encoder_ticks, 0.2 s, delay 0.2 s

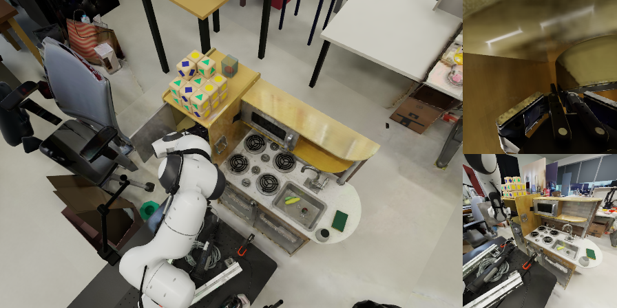R joints 10 55 37 -103 -131 101 148, 658 370 250, 94 -20 -28, 25 95 15, 8. Camera 90 -229 1515, 35 30 -89, 65 -76 0
2166,2672,2470,874,554,3201,3735,8

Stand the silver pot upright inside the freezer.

2111,2699,2519,988,699,3343,3543,0
